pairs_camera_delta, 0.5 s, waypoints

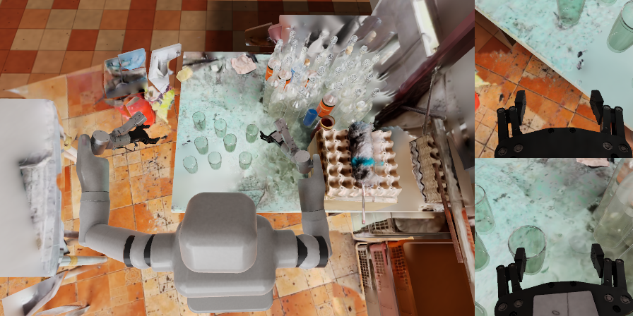R 145 -129 1215, -44 -59 68, 85 -51 11, 70. L -382 -112 1200, 51 -23 83, 65 73 -20, 70. Camera 1282, 2 -35 -94

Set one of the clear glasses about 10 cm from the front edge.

R: position x=-40 y=+56 z=-5 rotation rx=-9.3 ry=+2.6 rz=-30.2 | L: position x=+97 y=+86 z=+4 rotation rx=-6.6 ry=+2.1 rz=+31.2
